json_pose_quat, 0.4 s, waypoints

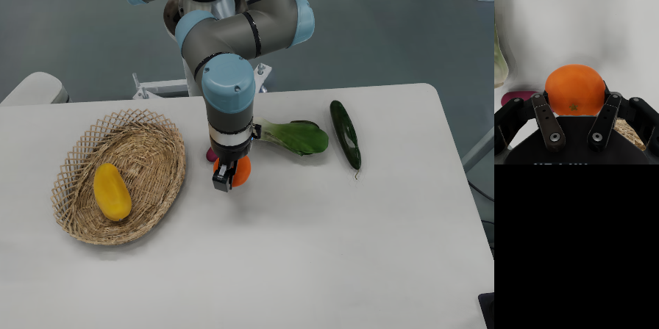R 436 273 63, 0 0 -100, 100 9 0, 66. Camera 789 446 869, -42 -17 -89, -40 92 2
{"arm": {"position": [0.436, 0.273, 0.063], "rotation": [0.000, 0.674, 0.739, 0.000], "gripper": 0.066}}

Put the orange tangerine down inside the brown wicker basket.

{"arm": {"position": [0.453, 0.199, 0.115], "rotation": [0.000, 0.607, 0.795, 0.000], "gripper": 0.025}}
